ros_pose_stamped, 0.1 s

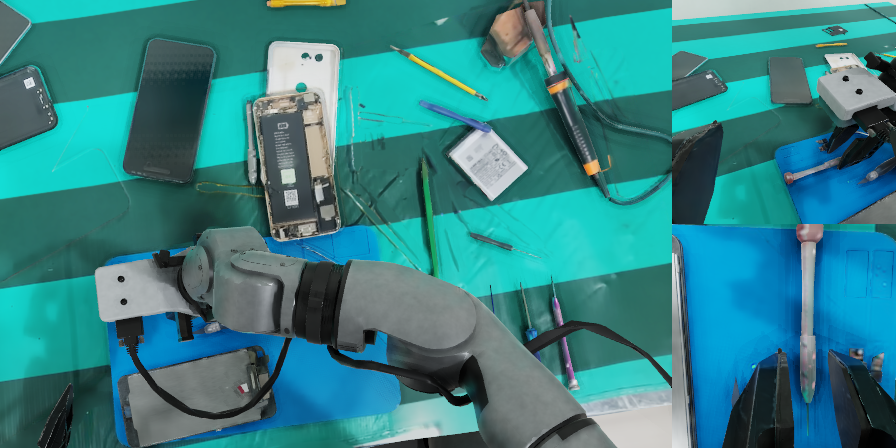R 232 170 28, -3 45 -89, 100 4 -1, 19. L 167 273 180, 88 -40 -24, -40 -92 7, 80. Camera 148 17 859, 16 -2 -99, -14 -99 0
right_pose: {position: {x: 0.2323, y: 0.1703, z: 0.0277}, orientation: {x: -0.676, y: -0.699, z: -0.158, w: 0.171}}
right_gripper: {position: 0.0188}
left_pose: {position: {x: 0.1665, y: 0.2725, z: 0.1803}, orientation: {x: 0.775, y: -0.139, z: 0.598, w: 0.151}}
left_gripper: {position: 0.0798}

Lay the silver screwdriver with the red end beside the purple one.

right_pose: {position: {x: 0.2343, y: 0.1716, z: 0.0138}, orientation: {x: -0.678, y: -0.699, z: -0.156, w: 0.167}}
right_gripper: {position: 0.0200}
left_pose: {position: {x: 0.1664, y: 0.2723, z: 0.1804}, orientation: {x: 0.775, y: -0.140, z: 0.598, w: 0.151}}
